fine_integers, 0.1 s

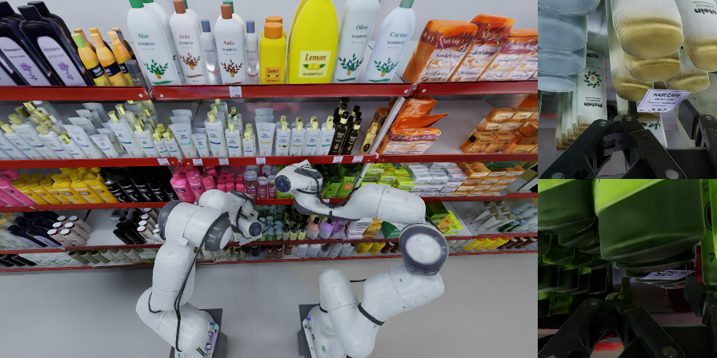R 632 -225 505, 76 -39 -52, 47 88 4, 55. L 536 129 146, 58 33 -74, -39 91 9, 45. Camera -129 -18 1276, 66 -4 -75, -4 -100 1
63174,-22498,50451,5440,20545,-2476,5480,53611,12904,14552,-4498,23901,2994,4478

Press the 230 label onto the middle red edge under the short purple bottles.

63236,-22363,50374,5346,20495,-2419,5493,53610,12901,14547,-4516,23908,2982,2800
